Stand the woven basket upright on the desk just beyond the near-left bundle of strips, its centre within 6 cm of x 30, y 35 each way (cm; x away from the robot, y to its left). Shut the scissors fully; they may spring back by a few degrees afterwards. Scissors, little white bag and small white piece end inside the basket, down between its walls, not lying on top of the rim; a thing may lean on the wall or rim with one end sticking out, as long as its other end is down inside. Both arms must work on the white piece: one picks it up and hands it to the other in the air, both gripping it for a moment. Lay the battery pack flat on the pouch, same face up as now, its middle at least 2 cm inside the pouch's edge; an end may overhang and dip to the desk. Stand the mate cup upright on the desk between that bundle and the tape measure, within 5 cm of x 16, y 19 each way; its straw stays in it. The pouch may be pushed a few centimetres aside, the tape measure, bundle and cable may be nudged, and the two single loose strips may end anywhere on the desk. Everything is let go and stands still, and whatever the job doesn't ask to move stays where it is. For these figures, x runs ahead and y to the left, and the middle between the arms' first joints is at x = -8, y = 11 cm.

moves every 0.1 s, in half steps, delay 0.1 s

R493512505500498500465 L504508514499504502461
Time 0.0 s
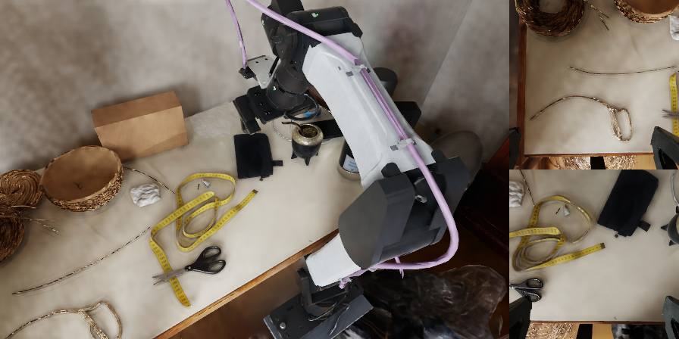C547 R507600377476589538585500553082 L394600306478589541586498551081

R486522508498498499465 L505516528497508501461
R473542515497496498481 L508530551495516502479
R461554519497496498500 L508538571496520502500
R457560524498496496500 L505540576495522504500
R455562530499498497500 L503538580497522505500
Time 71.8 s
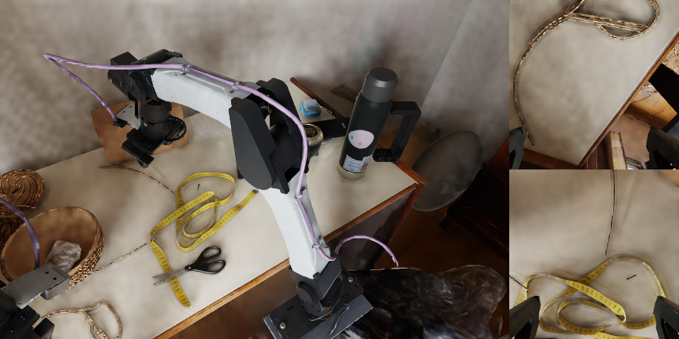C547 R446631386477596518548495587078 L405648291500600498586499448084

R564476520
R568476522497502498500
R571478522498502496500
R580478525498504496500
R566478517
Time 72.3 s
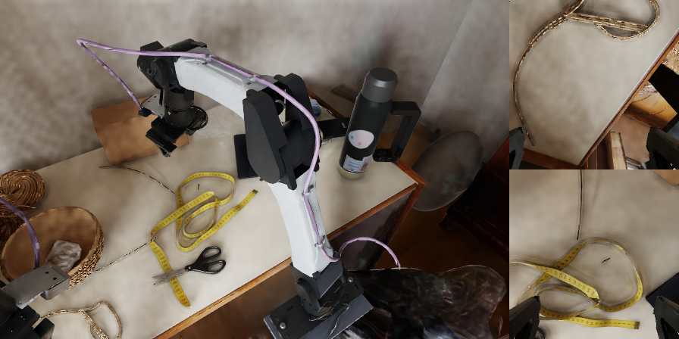C547 R459630394481596519554494584078 L405648291500600498586499448084

R568478518497502498500
R569478521498502496500
R579476527498504496500
R563476519
R563472522498502499500
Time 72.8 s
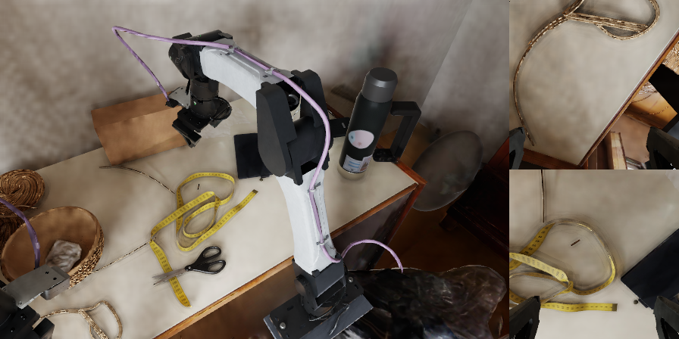C547 R473630402486597519559493580078 L405648291500600498586499448084

R561470526499502497500
R571468533501504498500
R557476525
R562488524496504495500 L509502505
R563490527494502494500 L516502512500502500500
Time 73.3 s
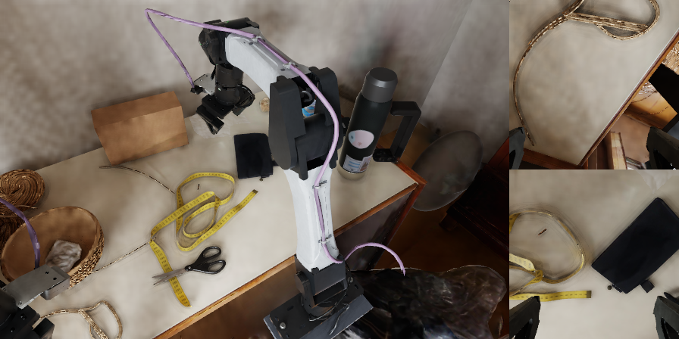C547 R486626409489597521564491576078 L405648291500600498586499448084

R572492536494504494500 L523504516500504500500
R559498526494502494500 L519502515
R564502525492504493500 L532504525500504500500
R564500525492502493500 L546506536502508501500
R573498534495504493500 L561508546502512501500
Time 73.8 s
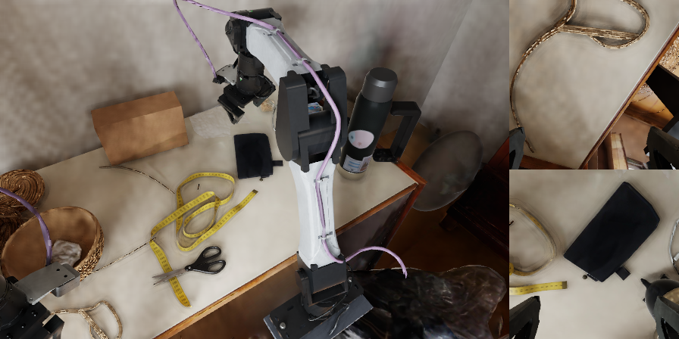C547 R498624418492597522568489573078 L412649296501600497581498441084

R561500523494504494500 L544508536
R566502521492504493500 L545508542502502501500
R568504522492502493500 L553512548502504501500
R576504532492502493500 L566514558502510501500
R563506519492502493500 L548510550
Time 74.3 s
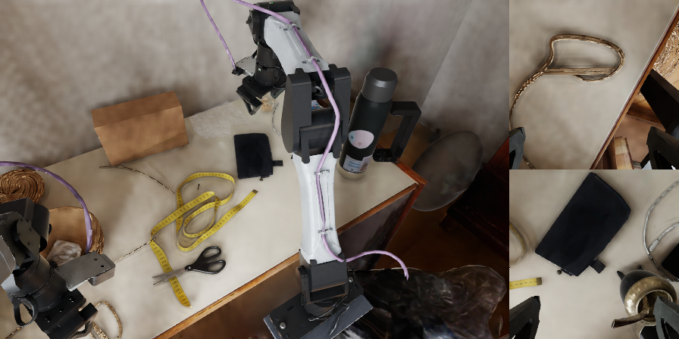C547 R510623425495597522571488569078 L423651302500600496575497434084

R567512512492500493500 L546506553503502502500
R569518507490498494500 L552502562506504501500
R579520515491496495500 L567504572506510501500
R561518514493496496500 L551502561506506501500
R564524509492496498500 L549502560507504499500
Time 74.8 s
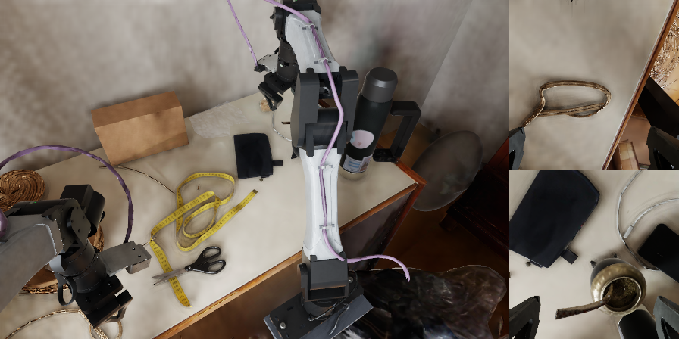C547 R525626431499598521573486566078 L434653310499600495568497427084

R562524508492494498500 L557502562507506499500
R571526513492494498500 L571506570507510499500
R552522509494494499500 L559504559507508499500
R546530501489494499500 L557506558507506499500
R533536494488494500500 L560504560505506498500
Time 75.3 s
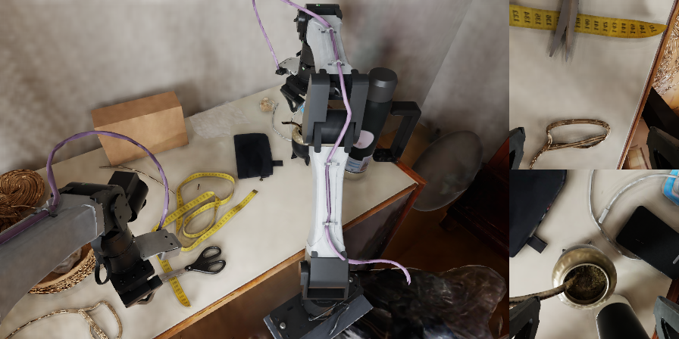C547 R538630434502598520574485566078 L444654317499600496562497422084

R535546495486494501500 L573508569505510498500
R526540494486494501500 L561506555504508500500
R521546491485496503500 L559506554505508498500
R516548488485496503500 L562506556503510499500
R512548486483496502500 L575508566503512499500
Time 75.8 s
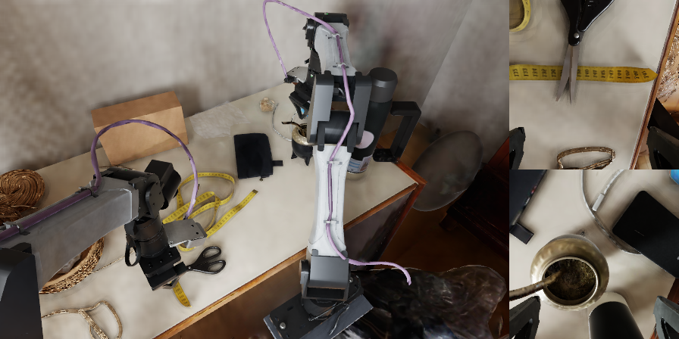C547 R542636434502599514572489568078 L455655327499600497555498417084

R509544484485496503500 L562510549503510499500
R509542484485498503500 L560514541501510498500
R509534484486498504500 L556514539500508500500
R507528488489498503500 L560516548503510499500
R505528487489498503500 L554516538501508498500
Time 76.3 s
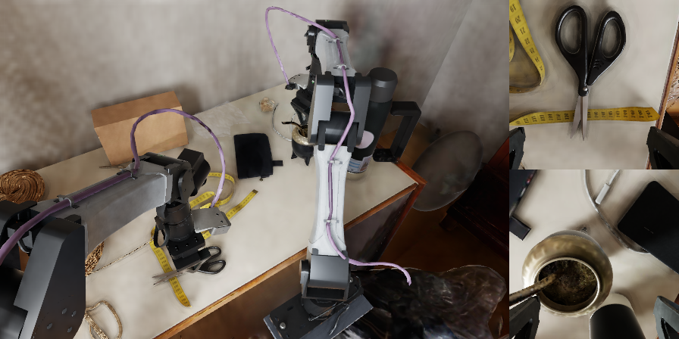C547 R543641434502599510572491569078 L466658336498600498547499412084

R502524488489498503500 L542520526500506500500
R502522488489498503500 L533524523
R502518488489498503500 L528526520500504500500
R502514488491498504500 L524526518
R502508488494498503500 L525522521
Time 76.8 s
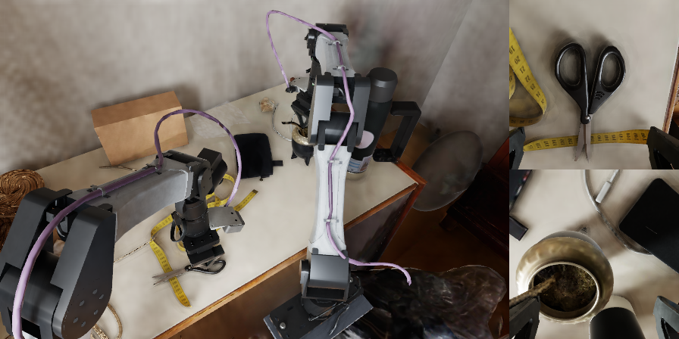C547 R543644434502600509572493569078 L470661339498600496544497410084

R502506488494498503500 L523516520
R501506487494498503500 L521518519
R501504487494498503500 L520520518
R501506487494498503500 L516524516
R501506487494498503500 L515522513
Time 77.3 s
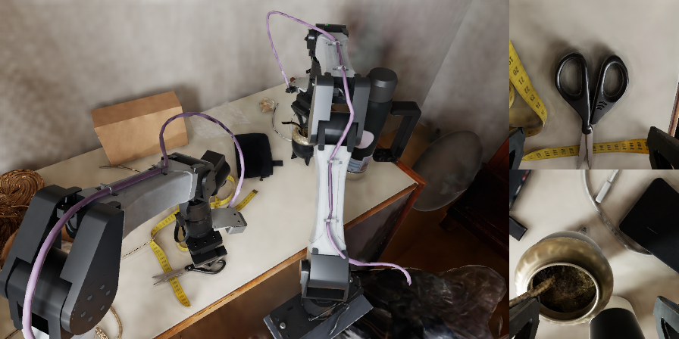C547 R543644434502600509572493569078 L472663340498600497544498410084

R501506487494498503500 L515520511
R501506487494498503500 L512518507
R501506487494498503500 L513516505
R501504487494498503500 L511516504
R500502488494498503500 L512516502
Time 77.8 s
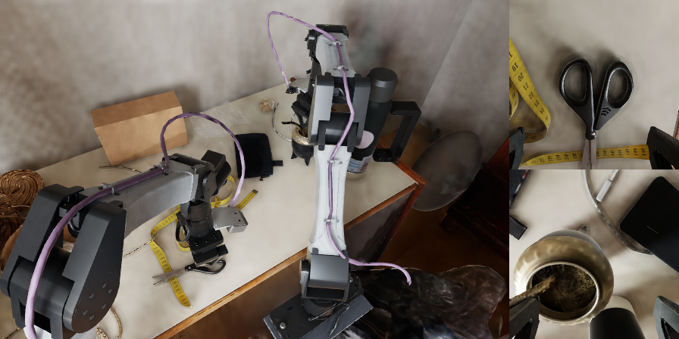C547 R544644433502600508572493569078 L472664341498600498544499410084

R499502490495498504500 L512516502
R497502494 L511516504
R496502495 L511516504
R496502495 L511516504
R496502495 L511516504
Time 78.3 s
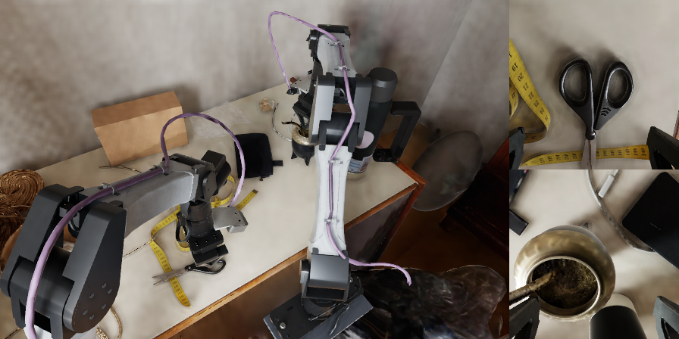C547 R544644433501600507571494570078 L472664341498600498544499410084

R496502495 L511516504
R496502495 L510512503
R496502495 L507506504
R496502495 L506500506
R496502495 L504500505
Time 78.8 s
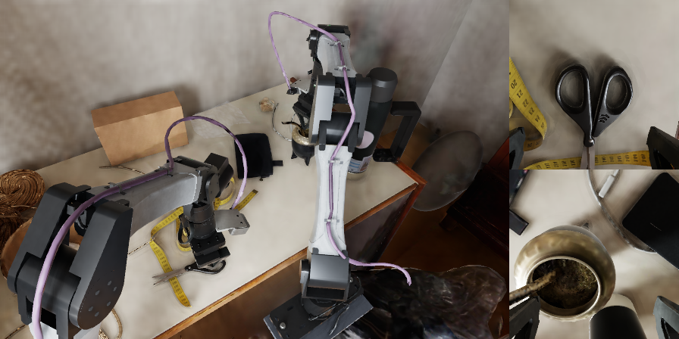C547 R544644433501600507571494570078 L473666341498600497543498410084

R496502495 L505500503
R496502495 L505500503
R496502495 L505500503
R496502495 L504500505
R498502496 L504500505
R498502496 L504500505
R498502496 L502500504
R498502496 L502500504
R498502496 L502500504
L503500502
L503500502
R502504501498500499468 L506506501501504498500
R507508504498500499468 L510510499500508500500
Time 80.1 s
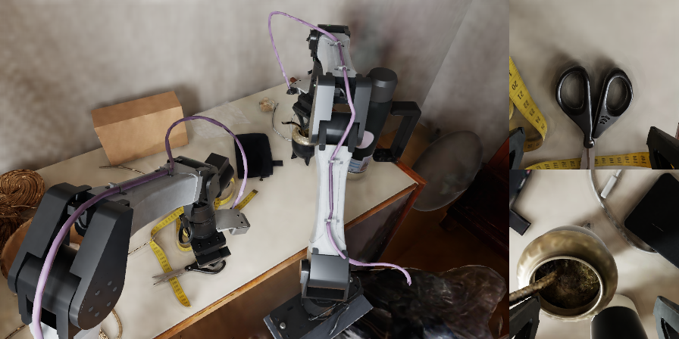C547 R544644432500600506571495570063 L473666341498600498543499410084

R511522509498500499483 L511524497500510500500
R514534512 L510538494500512500500
R509540512 L506546494500510500500
R505540512 L500544496500508500500
R500538512 L501538498
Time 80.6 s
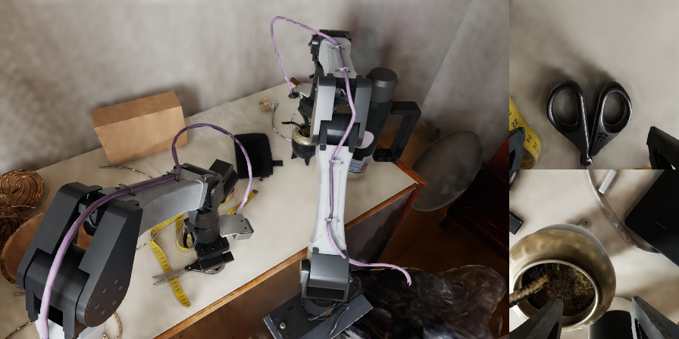C547 R545650432500600504572497570046 L475672340498600497541498409084

R501522514 L502524501
R501514514 L500520500
R500510512 L501520498
R500514509 L498524495
R501510507 L497524494
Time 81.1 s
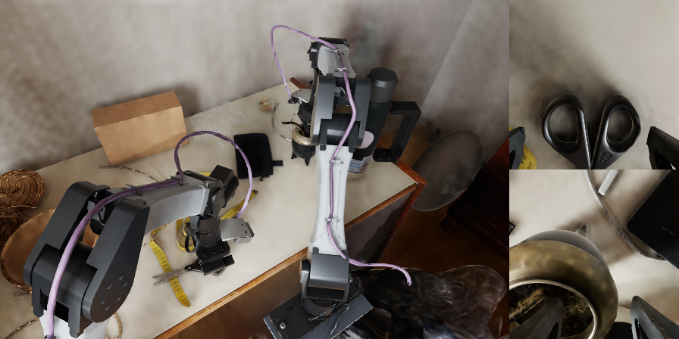C547 R546653433500600504571497570046 L475675341499600499540500408084

R501506507 L497522494
R501504507 L498520495
R500502504 L498516495
R499500506 L497514494
R500500504 L497514494
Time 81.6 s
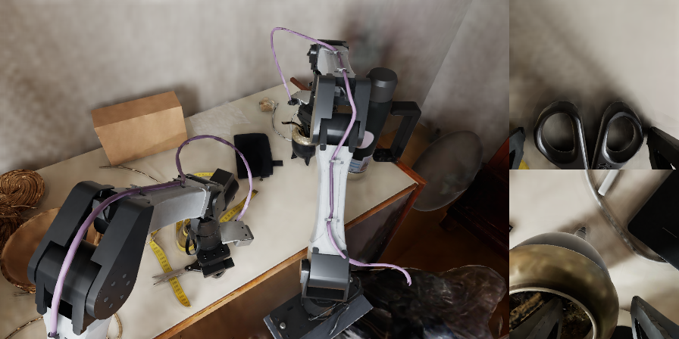C547 R546654433500600505571497570046 L475677341499600498540499408084

R500500504 L497514494
R500500504 L497514494
R500498504 L497514494
R500498504 L497514494
R500498504 L497512494
R500498504 L497512494
R500498504 L497512494
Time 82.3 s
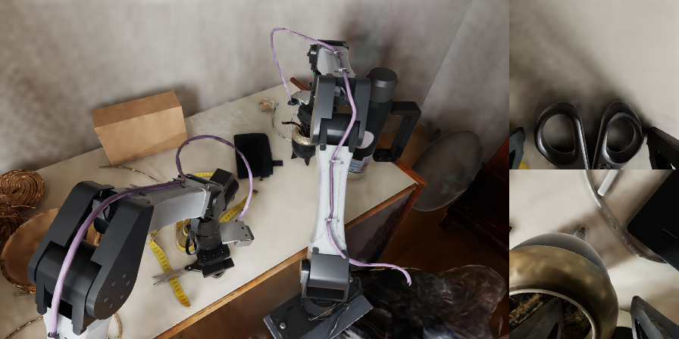C547 R546654434500600505571496570046 L475677341499600499539499408084

R500498504 L497512494
R500498504 L497512494
R500498504 L497512494
R500498504 L497512494
R500498504 L497512494
R500498504503500499466 L497512494497500501468
R500498504503500499466 L497512494497500501468
R499498502502500501482 L495512493496500502483
R498498499500500500493 L495512493496500502495
R496498500500500500493 L495512493496500502495
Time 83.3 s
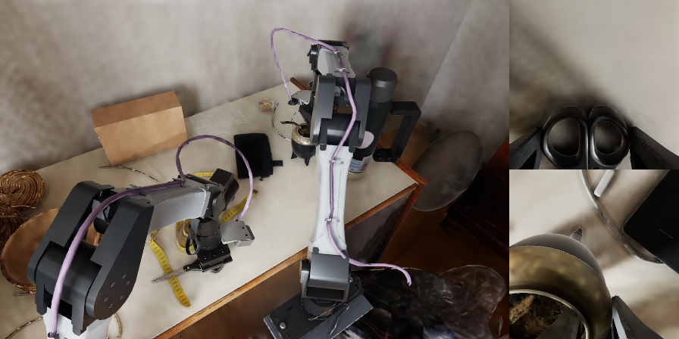C547 R546654434501600506571495570019 L475677341499600499539499408058

R496498500500500500493 L495512493496500502495
L495512493496500502505
L495512493
L495512493
L495512493
L495512493
L495512493
L495512493
L495512493
L495512493
L495512493
L495512493
L495512493
L495512493
R499488497 L494500494496500502490
R498478496 L492490493
R495454493502500501490 L490458494
R493430492504500500490 L489428496
R480410482506502501490 L479396500500498500490
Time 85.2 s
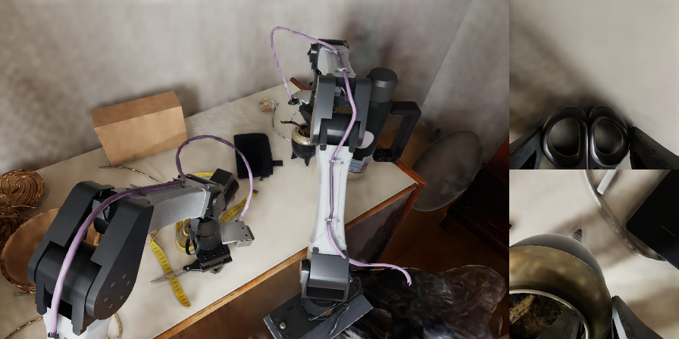C547 R546652433501600504571496570019 L475676340498600496539497408058

R467400472506502501490 L474368509505494498490
R450404454 L455364514510488494490
R437400446507498499490 L439374514510484494490
R432404438509496500490 L429392508508480493490
R432422438509496500490 L428404505507480492490
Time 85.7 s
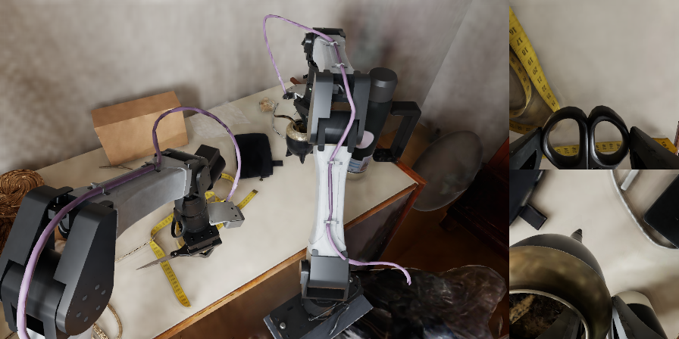C547 R537641424500600502571498571019 L466658343500600500547500412058

R435444436507496499490 L431406509509480489490
R436458438507496499490 L433404513511480488490
R452462463512498500490 L453418510510486490490
R450462467513498501490 L451428509511486488490
R447462463515498502490 L444436510511484488490
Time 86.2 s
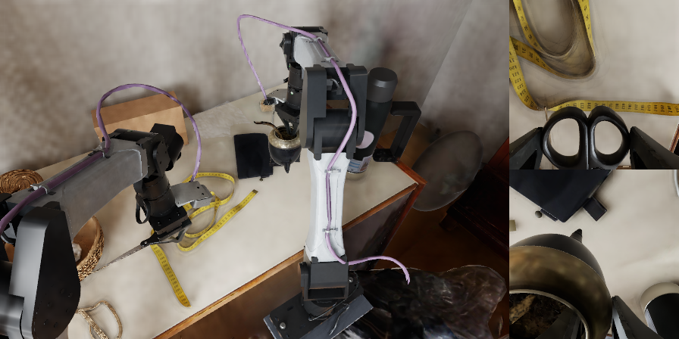C547 R526639412501600499568500573019 L453649345504600503558500419058

R439464449515496502490 L430434513514480487490
R448464459513496501490 L442438513513484489490
R448464461515496502490 L442442518515486490490
R447466463515496502490 L440448521516486488490
R439472449512496502490 L427452523518484489490
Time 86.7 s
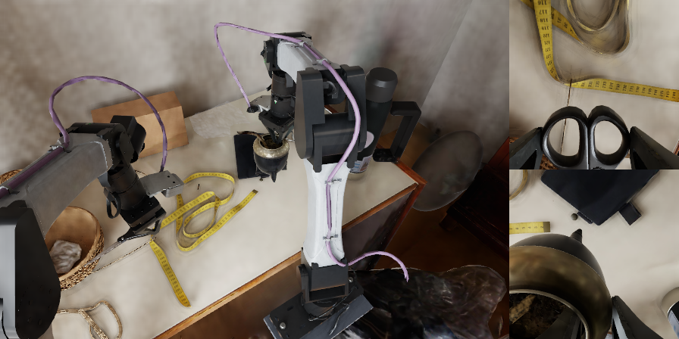C547 R516638403501600501566499575019 L441646347508600506567500426058

R449470460512496502490 L438454520517486491490
R448470459512496502490 L440456521517486491490
R448472459512498502490 L439456527518486489490
R437474448511496504490 L426456534520484489490
R448474459511496504490 L436462528517486491490
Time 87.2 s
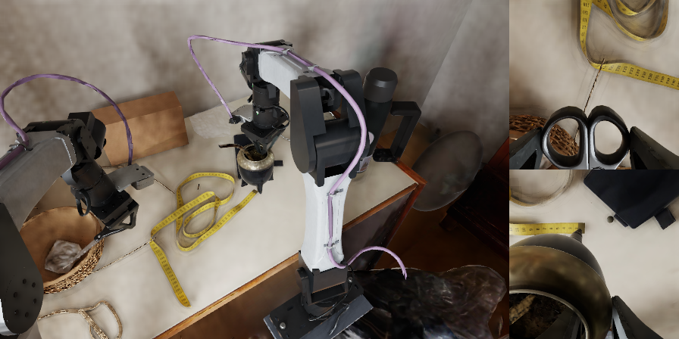C547 R505638393502600501562498579019 L427643350511599512577500436058

R450474458510498506490 L436472528515486490490
R449476457510498506490 L438478529513486489490
R438478447510498506490 L427476532516484488490
R447476456510498506490 L437474526514486492490
R447478456510498506490 L441476524516488493490
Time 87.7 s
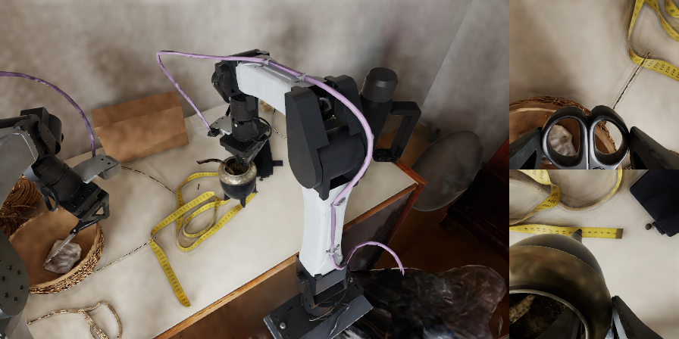C547 R494638382502600501557498582019 L411643353513597518584499446058

R447478456510500506490 L446478527517488491490
R438482447509498505490 L439482530518486489490
R447480456508498507490 L448480526517488491490
R449482457509500508490 L461490519518492492490
R448482454509502508490 L478498515520496493490
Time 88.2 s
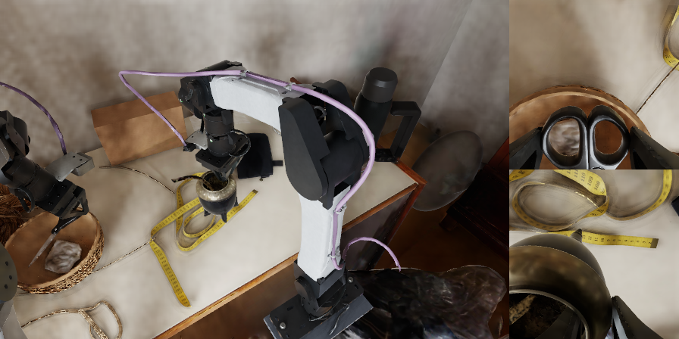C547 R484638372502600502554497584019 L401644355515596524589498454058

R441482446509500508490 L483510513521498491490
R447480456508498509490 L485504510518498492490
R449482457507500508490 L486498513521500496490
R447482456507502508490 L489496515521502496490
R438484447507500508490 L495504509521502496490
